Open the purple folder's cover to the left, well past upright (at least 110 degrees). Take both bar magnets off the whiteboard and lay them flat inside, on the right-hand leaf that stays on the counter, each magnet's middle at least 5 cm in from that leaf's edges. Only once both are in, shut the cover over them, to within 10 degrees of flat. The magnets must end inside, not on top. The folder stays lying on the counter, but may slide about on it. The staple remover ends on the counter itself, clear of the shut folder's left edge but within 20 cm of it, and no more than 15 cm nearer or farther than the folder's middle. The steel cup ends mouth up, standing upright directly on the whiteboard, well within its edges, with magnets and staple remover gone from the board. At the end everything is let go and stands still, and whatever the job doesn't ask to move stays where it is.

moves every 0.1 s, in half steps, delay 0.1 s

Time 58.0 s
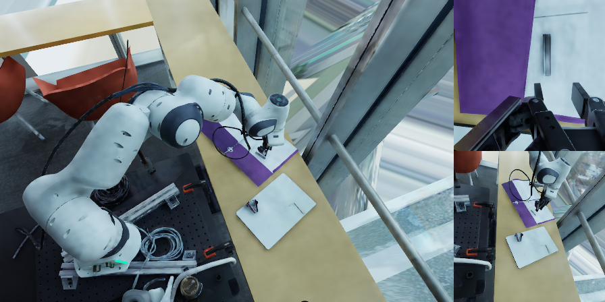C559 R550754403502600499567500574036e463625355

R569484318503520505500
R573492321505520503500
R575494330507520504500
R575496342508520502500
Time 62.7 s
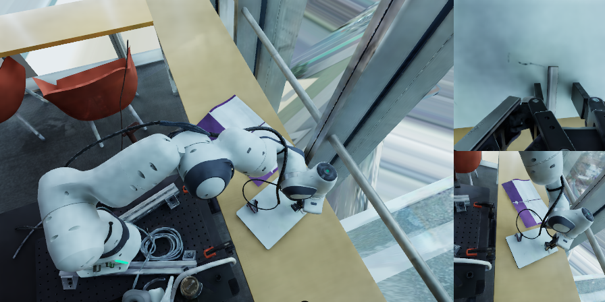C559 R581769344501600500583499556036e483638331

R496500497500500500463
R496502497500500500467
R494502499500500500477
R494504501500500500488
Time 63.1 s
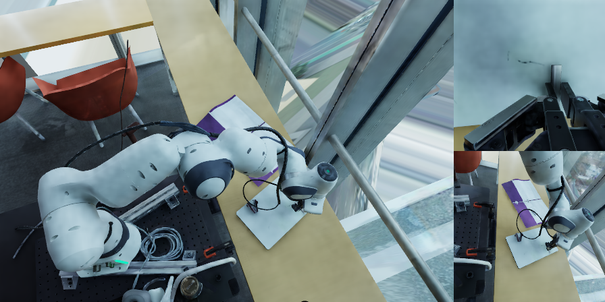C559 R582769343501600501583499556011e483638331

R494504501500500500490
R494504501500500500490
R494504501500500500490
R494504501
R494504501
R494504501
R494504501
R494486501
R494468501
R489434512
R487402524
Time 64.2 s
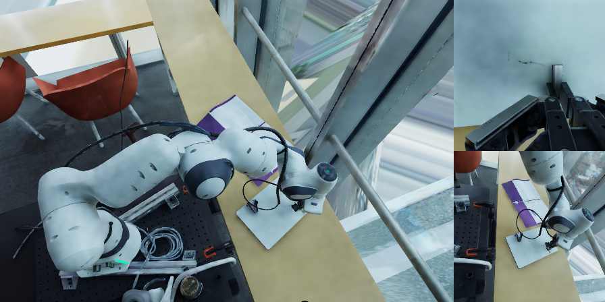C559 R581768344501600501583499556010e482636332

R474390570
R456392607
R431422647
R418448671493502505490
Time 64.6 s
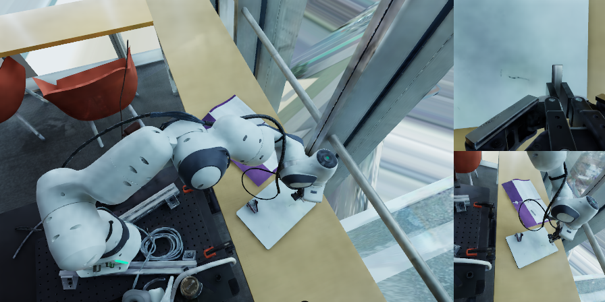C559 R579758355502600503582497557010e479630335

R415468679493502505490
R420478676491504502490
R428478673491504502490
R438478673492504500490
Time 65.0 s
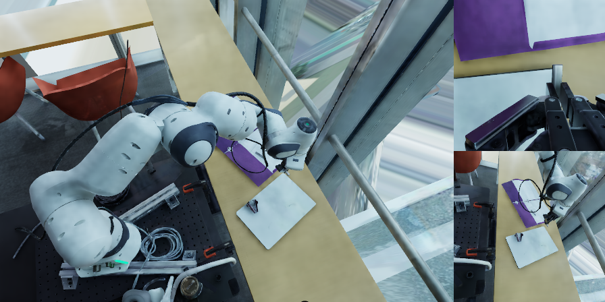C559 R563755389499600503582499557010e470628348

R452492666494504501490
R462508656494502499490
R480540618493502496490
R494566589493502496490
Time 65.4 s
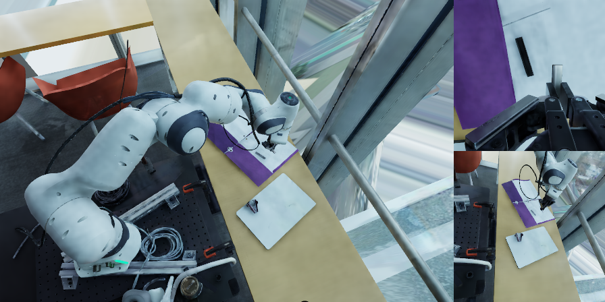C559 R553754412498600503582500557010e465632355

R509572549493502496490
R520570524495502497490
R524548511495502495490
R525528505
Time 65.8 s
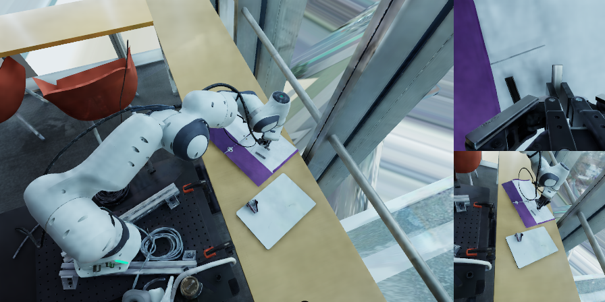C559 R550766420498600501583501556010e465645357

R524506505
R522494504
R516494501
R514494501
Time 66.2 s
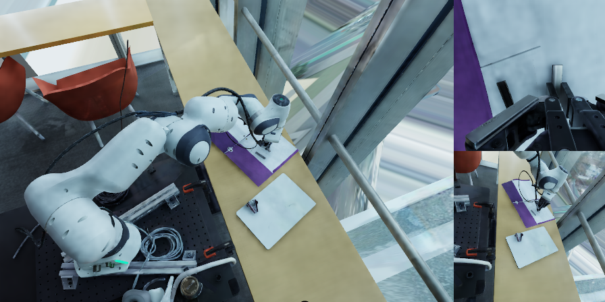C559 R551769420499600501583500556010e466651356

R512494500496500497520
R510494500498500498520
R508494502498500500520
R504494501498500500509
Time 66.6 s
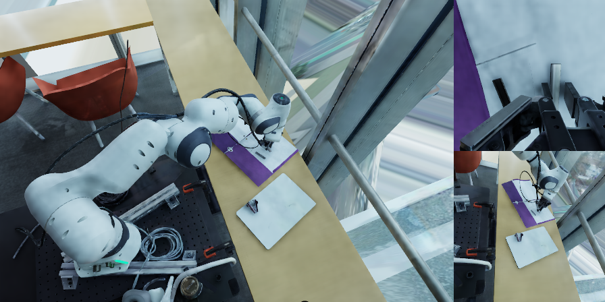C559 R553769420499600500583500556025e466653356

R502494502
R500496502
hold
hold
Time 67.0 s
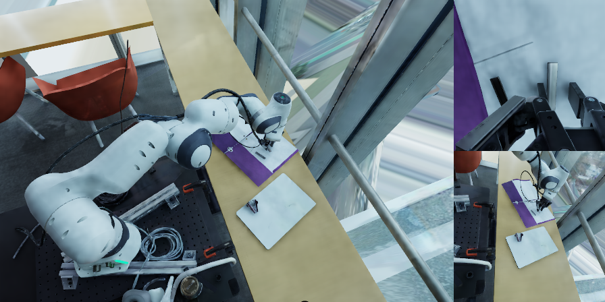C559 R553768420500600500583500556030e466654355

hold
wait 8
R491470496500498500500
R485442495498494500500
R460432506492474498531
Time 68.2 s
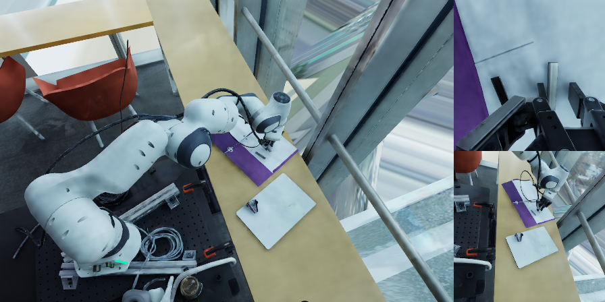C559 R553768420500600499583501556030e465652356

R440430516486454497531
R404444532476426495527
R379458541469406494517
R362466548463390492508
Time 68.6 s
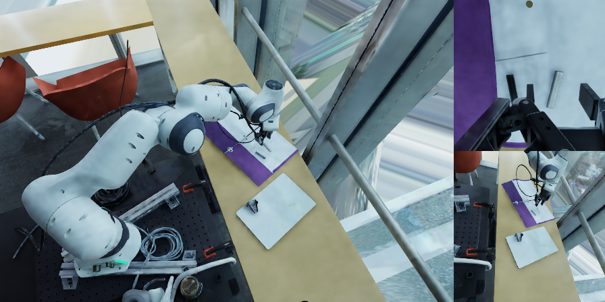C559 R543759426505599489563505577060e458642362

R359468549461382492500
R366468557460378494500
R375468564462378494500
R386472579464376497500
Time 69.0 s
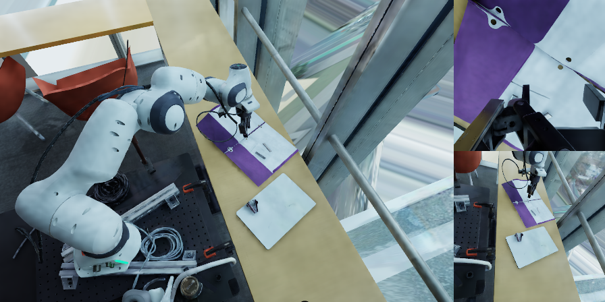C559 R524756435518595476517521596060e445636370

R394478591464376497500
R402486609465374499500
R407492626465374501500
R415498638467378503500
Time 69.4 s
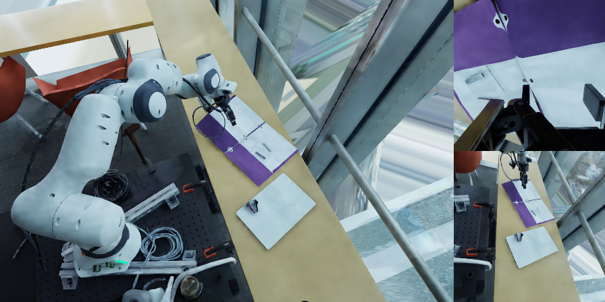C559 R506752449536589474461540583060e432634375

R424504646469382504500
R439512632471396502500
R449516620473408501500
R464524595479426494500
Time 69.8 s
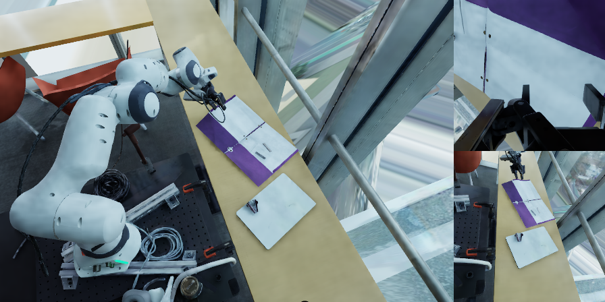C559 R492751469549586485422551536060e425641377

R474530576482440488500
R485532554489456485500
R492530539493468484500
R498520528496480489500
